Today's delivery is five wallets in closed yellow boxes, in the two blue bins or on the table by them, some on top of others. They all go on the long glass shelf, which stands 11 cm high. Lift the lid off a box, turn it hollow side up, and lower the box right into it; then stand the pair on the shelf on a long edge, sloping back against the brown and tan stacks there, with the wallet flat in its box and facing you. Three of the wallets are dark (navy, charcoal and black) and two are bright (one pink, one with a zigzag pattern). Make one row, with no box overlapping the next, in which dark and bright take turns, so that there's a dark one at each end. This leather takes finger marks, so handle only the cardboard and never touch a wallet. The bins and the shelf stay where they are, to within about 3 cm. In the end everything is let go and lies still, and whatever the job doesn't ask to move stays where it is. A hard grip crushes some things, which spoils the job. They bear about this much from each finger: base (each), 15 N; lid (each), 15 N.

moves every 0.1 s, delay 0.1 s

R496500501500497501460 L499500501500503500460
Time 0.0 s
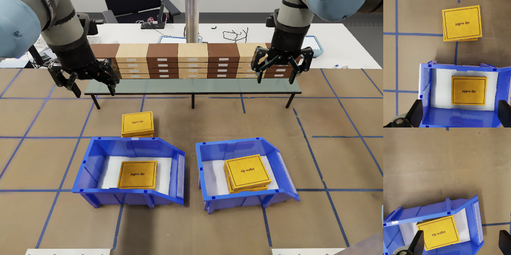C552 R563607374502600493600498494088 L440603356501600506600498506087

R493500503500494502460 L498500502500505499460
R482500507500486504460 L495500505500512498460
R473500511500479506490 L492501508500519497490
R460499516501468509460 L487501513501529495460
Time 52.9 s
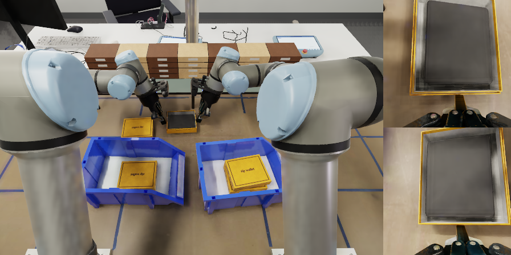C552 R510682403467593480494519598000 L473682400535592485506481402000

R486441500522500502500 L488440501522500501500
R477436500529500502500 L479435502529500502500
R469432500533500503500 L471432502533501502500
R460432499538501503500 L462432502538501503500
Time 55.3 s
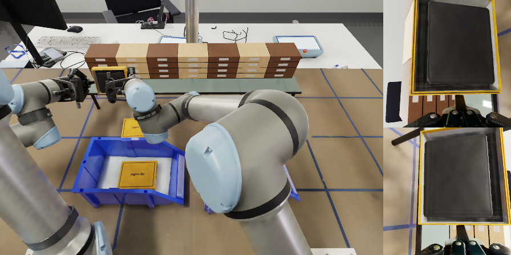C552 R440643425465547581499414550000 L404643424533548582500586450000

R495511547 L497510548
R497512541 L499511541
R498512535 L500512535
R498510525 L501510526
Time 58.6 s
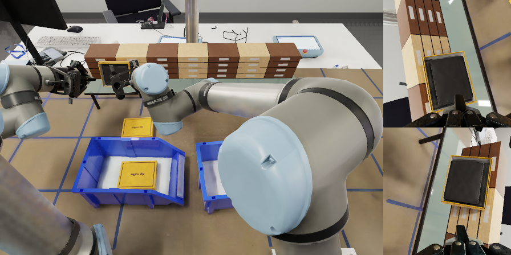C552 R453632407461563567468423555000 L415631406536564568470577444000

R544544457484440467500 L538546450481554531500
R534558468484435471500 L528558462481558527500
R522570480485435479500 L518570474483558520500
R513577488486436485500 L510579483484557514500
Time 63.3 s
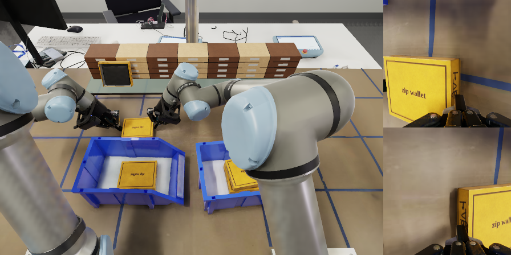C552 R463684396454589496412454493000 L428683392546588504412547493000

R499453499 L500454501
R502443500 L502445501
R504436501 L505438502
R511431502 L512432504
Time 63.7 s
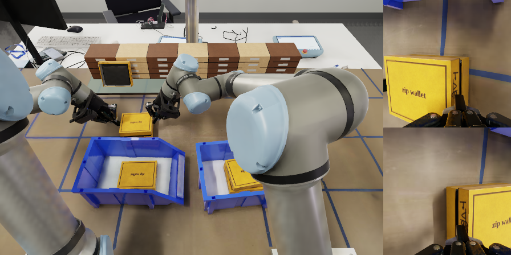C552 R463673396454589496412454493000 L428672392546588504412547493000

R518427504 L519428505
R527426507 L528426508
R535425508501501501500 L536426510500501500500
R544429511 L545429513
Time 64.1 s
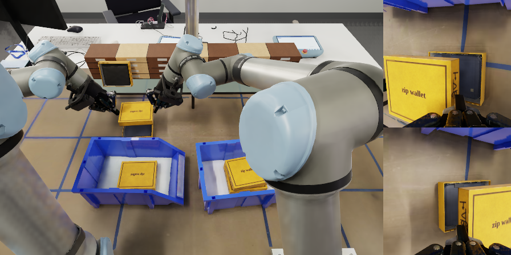C552 R468656397454589496412454493000 L433656394546588503412547493000

R551433512 L552433515
R559441514500502501500 L560441517500502500500
R565448516 L566448519
R570459517 L571460521501503500500
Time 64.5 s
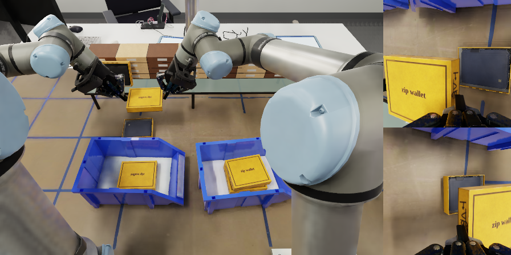C552 R481641400454588497412453494000 L446641397546589503412546494000

R573469518500502500500 L574470522
R575479518500502502500 L576481522501503498500
R576487518500502504500 L578488522500502496500
R576493518500502508500 L577493522501502492500
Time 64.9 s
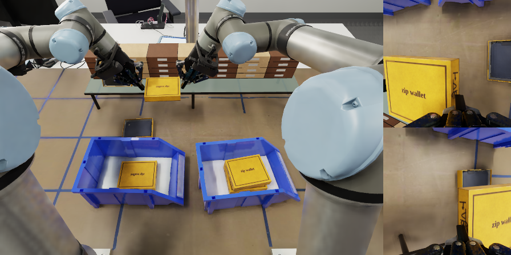C552 R499635405453588497412453496000 L463634402547588502412547496000

R575496518500502511500 L576496522501502488500
R571497517500502516500 L573498521501502484500
R567498516499502519500 L569499520501502481500
R561499514499502521500 L563499518501502480500
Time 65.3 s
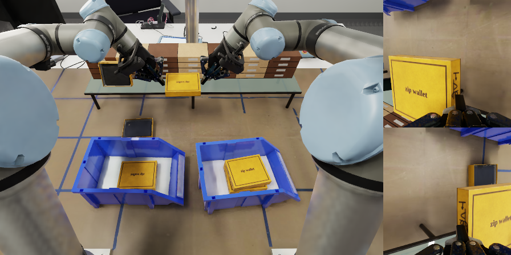C552 R516634409444583498417444497000 L482634407556583502417556497000

R555499513499502522500 L557499517501502479500
R547499511500502521500 L549499515501502480500
R540499509500502520500 L542499513501502481500
R530501507500501516500 L531499510500501484500
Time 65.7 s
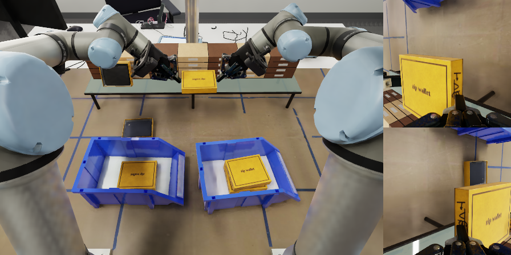C552 R529634413431572499428431499000 L495634411569572501428569499000

R521501505500501512500 L523499507500501488500
R513501503500500508500 L514499505500500492500
R507500501500500505500 L508499503500500495500
R504500500 L504499502
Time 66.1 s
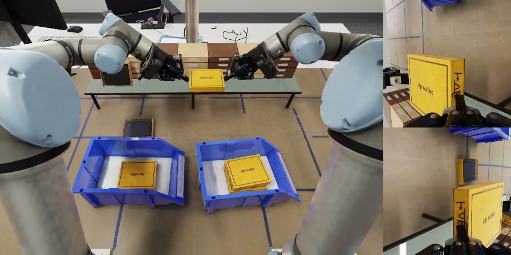C552 R534634414424565499435424499000 L500634412576565501435576499000

L502499501
hold
hold
hold
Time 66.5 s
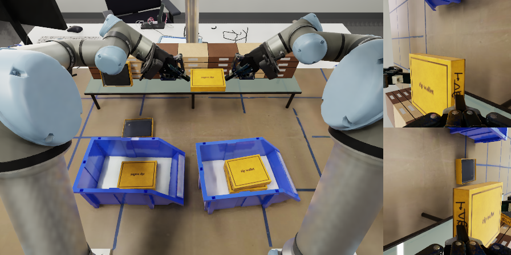C552 R535634414423564499436423499000 L501634413577564501436577499000

hold
R499501499499500502500 L500500500501500499500
R499501499499500503500 L500500500501500497500
R499501499499500508500 L500500500501500492500
R499500499499500512500 L499499501501500488500
R499500499499500518500 L500500501500500482500
R499501499499500522500 L500500501500500479500
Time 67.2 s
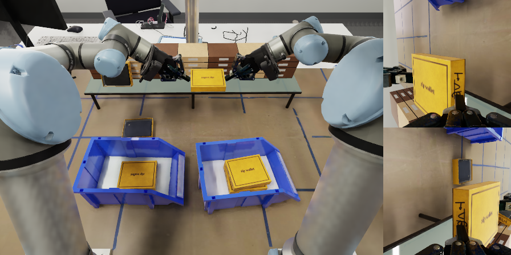C552 R535634414419559499441419499000 L501634412581559501441581499000

R498501499499500524500 L500500501500500476500
R498501499499501526500 L500500501501500475500
R498501499496502524500 L500500501497499476500
R498500499492504523500 L500500501494497477500
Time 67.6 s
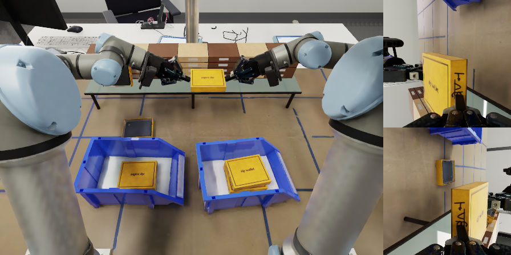C552 R535634414409542498458409500000 L501634413591542501458591499000

R498500499484506517500 L500500500485494482500
R499499500477508513500 L500500500477492486500
R499499500466511508500 L499500500466489491500
R499500500457513504500 L499500500457487494500
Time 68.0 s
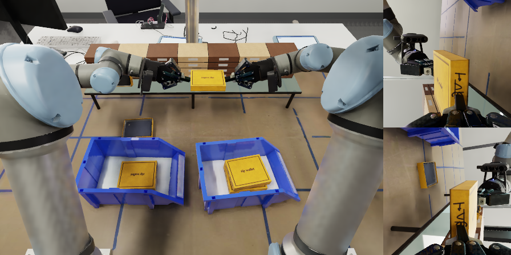C552 R534634414404528498472405515000 L501634413596528501472595484000

R499500500447515501500 L499500500447485497500
R500500500439517500500 L499500500439483498500
R499499500431519499500 L500500500431481498500
R499499500425521499500 L500500500425480498500
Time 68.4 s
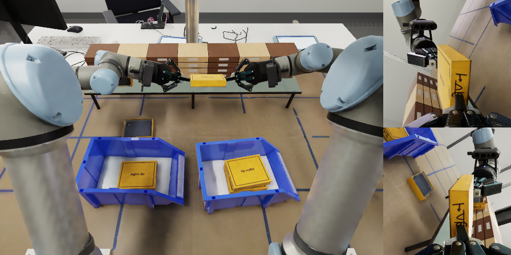C552 R535634414404526499478422558000 L501634413596526501479578441000

R499499500419522499500 L500500500420478498500
R498499500415523498500 L500500500416477498500
R499500499412524498500 L500500500413477499500
R499500499410524498500 L499499501411476499500
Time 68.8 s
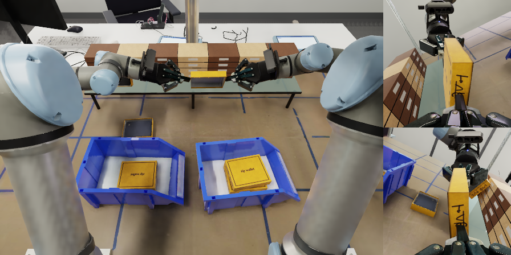C552 R535634414403526499492475596000 L501634413597526501494525403000

R499500499410524498500 L499499501410476499500
R500500499409525498500 L499499501410476499500
R499500499410524498500 L499499501412476499500
R499500499412524498500 L500499501414477499500
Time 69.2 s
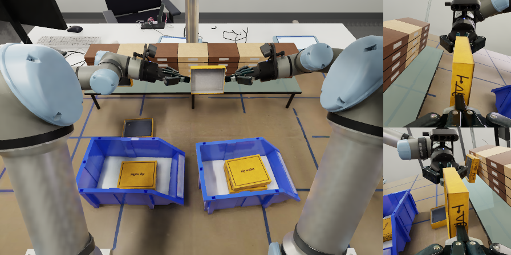C552 R535634414404526499510541590000 L501634412597526501512457411000

R499501498418522499500 L500501500420478499500
R499503498423521499500 L500503499425480499500
R499510494433518499500 L500510496435482499500
R499517492443515499500 L500517493445485499500
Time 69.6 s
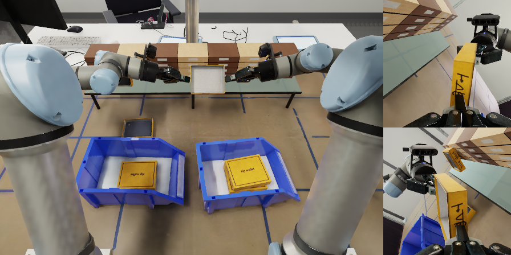C552 R534635414403526499523587543000 L501634412597526501524412459000

R499527488456512497500 L500527489457488502500
R499535484465510495500 L500535485466490504500
R500544480475507490500 L499544481476493509500
R501551477483505486500 L499550478483496514500
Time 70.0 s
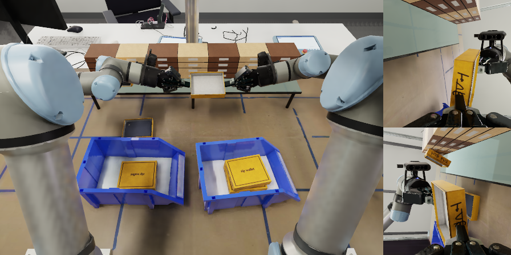C552 R534641411404528499528596507000 L501641410596528501528404494000

R501556475488502481500 L499556476488498518500
R501558473491501478500 L498560474491499522500
R500560473493500476500 L498562474492500523500
R500560472494499475500 L498562473493501524500
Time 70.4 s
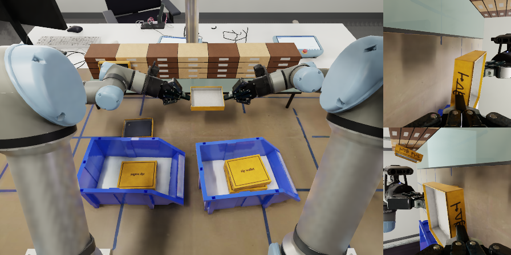C552 R535655405410543496543590497000 L501655404590543499543410504000

R500557473495499477500 L499559475493501523500
R500554475495499479500 L499556476494502521500
R500547478496499484500 L500549479495501517500
R500541481497499488500 L500543482497501513500
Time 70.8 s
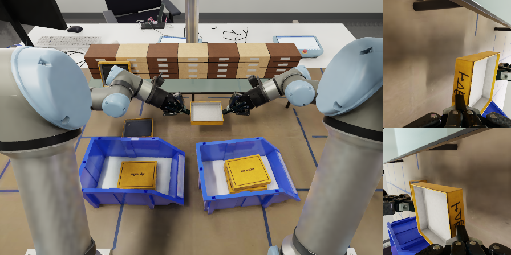C552 R535669399419559493559580493000 L501669398581558495559419508000

R499532484498499492500 L500532486498501508500
R499524488499499495500 L500524490499501505500
R499516492 L500515493
R499509494 L500509496
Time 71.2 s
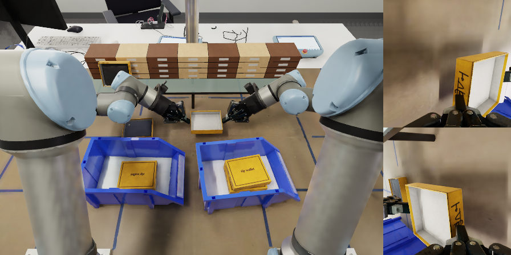C552 R535676396423564492564576493000 L501676394577564493564424509000

R499505496 L500505498
R499503497 L500502499
R498501498
R498501498
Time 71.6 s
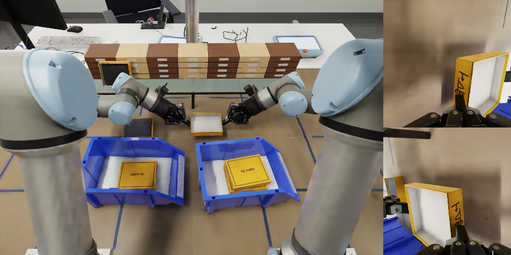C552 R535678395424564492565576493000 L501678394576564493565424509000

R498501498
R499500498
R499503498 L500502500
R499505498 L500504500
R498510498 L500510500
R498515498499500501500 L500515500
R498520498 L500519500
R498523498 L500522500
R498522499 L500521500
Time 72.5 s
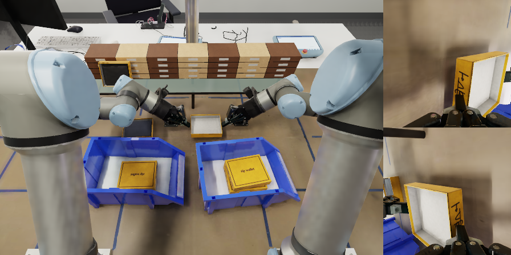C552 R535682395424564492565576492000 L501681394576564493565424509000

R498520499 L500519500
R499514499 L499514500
R501509499 L497509500
R503505499 L495505500
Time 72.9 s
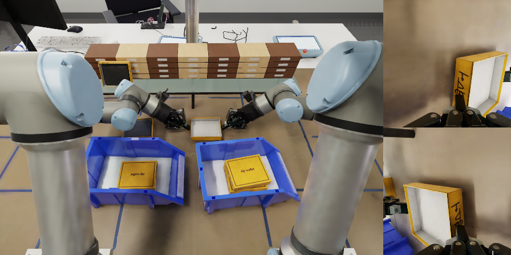C552 R535686395424564491565576492000 L501686394576564493565424509000

R506502499 L492502500
R506495499 L492495500
R506489499 L492488500501500501500
R504478499504496499500 L494477501505503502500
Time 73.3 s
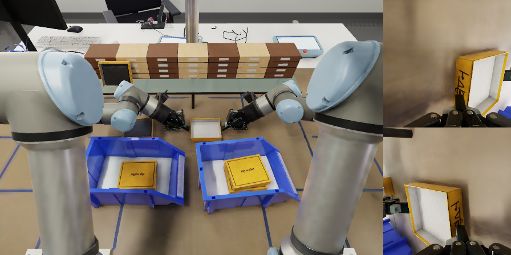C552 R536686395423564491564576492000 L500686393576564493564424509000

R502468500509493498500 L495468501509506503500
R493464501516486496500 L486465501516512506500
R483462501522480494500 L478464500521518508500
R465470500529472492500 L461471499528525510500
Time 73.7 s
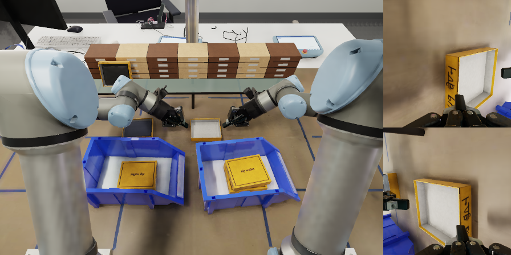C552 R536679395425566491566575503000 L498679393574567494567426499000

R450478500534466490500 L446479498533530512500
R432486500539460488500 L428487498537536514500
R417492500542455487500 L414493497539541516500
R404495500542450486500 L401497497540545518500
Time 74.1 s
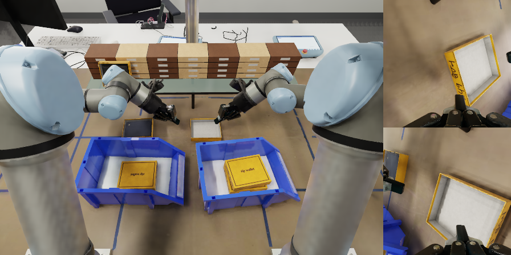C552 R523675395435575491565562543000 L485674393565575496569438461000

R395497500542447486500 L393498497539548519500
R391499499539446485500 L388499497537549519500
R388500499537445485500 L386499497534550520500
R393502499533448486500 L391502497530547519500
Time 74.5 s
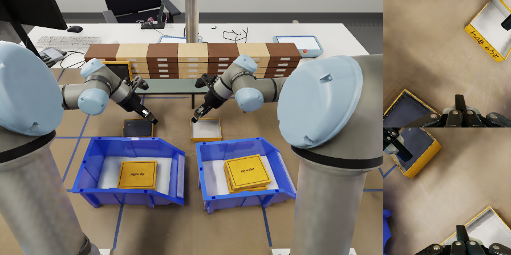C552 R498674396449585492543533584000 L460674393552585499552467421000

R398505499529451487500 L396504497526545518500
R412510500524458489500 L410509497521539515500
R424514500519464490500 L422513497517533513500
R444514500514473492500 L442513498512525510500
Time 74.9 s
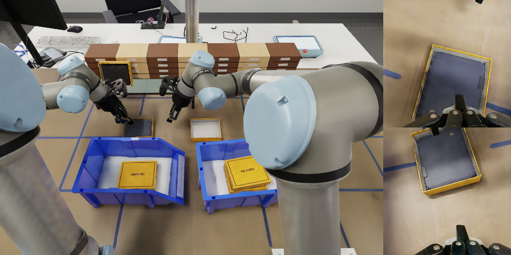C552 R474676396461592496508508599000 L436676392540592501523492403000

R460513499510481494500 L458511499508517507500
R476509499506488496500 L473508499505511505500
R487506499503493498500 L484505500503506503500
R494503500501496499500 L490503500501503502500
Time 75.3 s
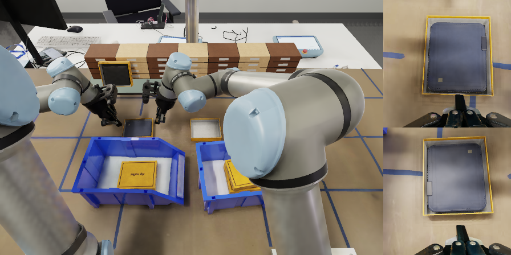C552 R465679396466594497493500600000 L427678392535594502509499400000

R497501500 L494502500
L496501500
L497500500
L498500500
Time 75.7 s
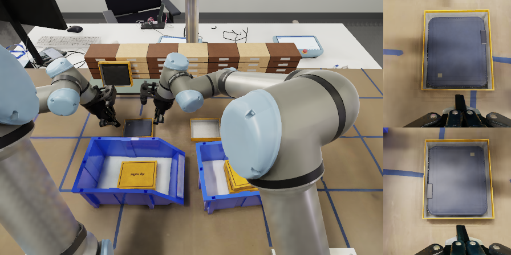C552 R464679396466594497491500600000 L426679392534594502508500400000

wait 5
R501503500 L500502500
R501506500 L500505500
R501510500 L500509501
R501514500 L500513501
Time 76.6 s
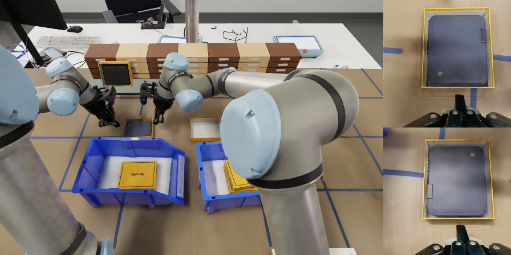C552 R464679396466594497491500600000 L426679392534594502508500400000

R501516500 L500515500
R501513500 L500513499
R501514500 L501514499
R501514500 L501514499
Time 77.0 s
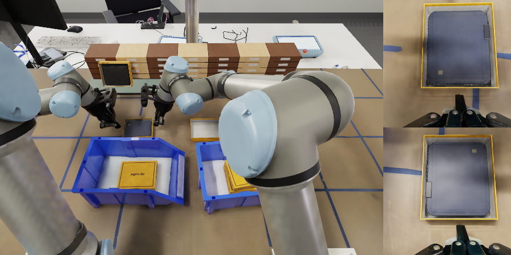C552 R464683396466594497491500600000 L426682392534594502508500400000

R501514500 L501514499
R499511499 L503511499
R497509499 L504509500
R495506499 L507506500
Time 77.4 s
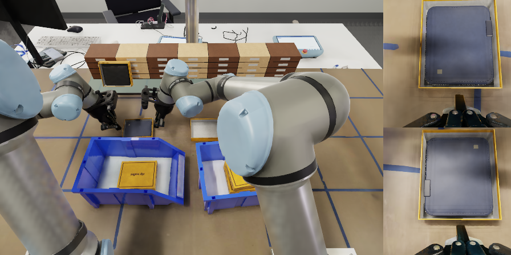C552 R464685396466594497491500600000 L426685392534594502508500400000

R493504499 L509504500
R493502499 L508503500
R494501500 L507502499
R496500500 L505501499
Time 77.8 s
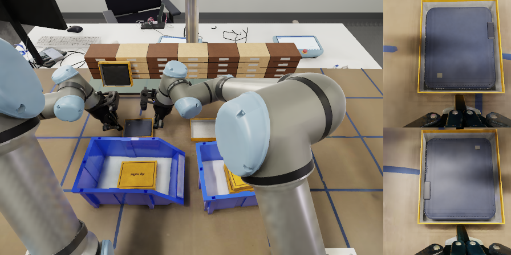C552 R463686396466594497491500600000 L427686393533594502508500400000

R498500500 L503501499
L502501499
L502501499
L502501499
L502501499
L502501499
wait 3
R499495500 L501496499
R499491500 L501491499
R504480499 L506480498
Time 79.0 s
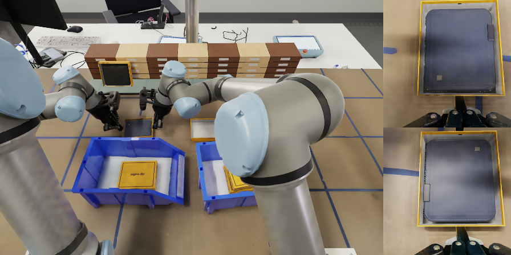C552 R463686396466594496491501600000 L428686392533594502508499400000

R508469499 L510469499
R523461499 L525462499
R538459497 L539460498
R558466495 L560467497
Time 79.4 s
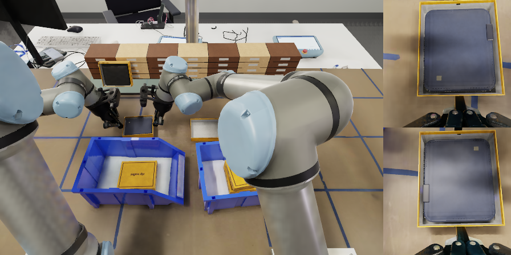C552 R466680396467594497491501600000 L431679392533594502508499400000

R573474494499501501500 L575474496500501500500
R589484492498502502500 L592483495498501500500
R600491491496502502500 L603488494497502501500
R608495490495503503500 L611492494495503502500
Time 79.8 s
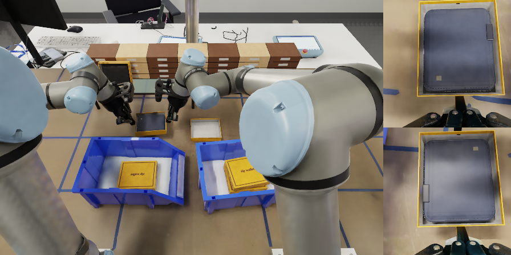C552 R484674394466594496492502600000 L449673391533594501508498400000

R613498490493503503500 L615495494493503503500
R611499489493503504500 L613496494492503503500
R608500490492503504500 L610497495492503503500
R596501491493503504500 L598498495493503503500
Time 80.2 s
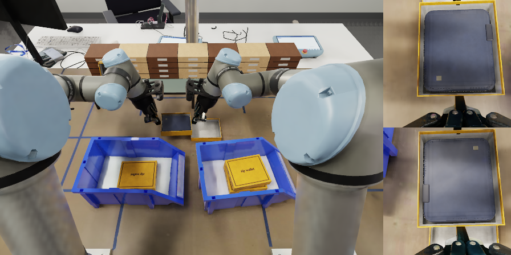C552 R511674392464593491495507600000 L476672390531595495505493400000

R585501491493503504500 L587498496493503503500
R566501493494502503500 L567499497495503503500
R549501494496502503500 L551499498496502502500
R531500496497501502500 L533499499497501501500
